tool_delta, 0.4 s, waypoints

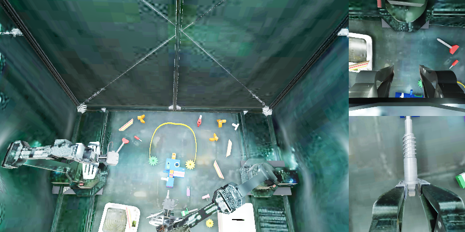R -20 1182 47, 0 87 50, 99 8 -13, 9. L -314 955 229, 8 100 1, -1 -1 100, 40. Camera 1231, 2 90 44, 100 -2 0

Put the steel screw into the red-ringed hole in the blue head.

R502502510500500500491 L500500500500500500501
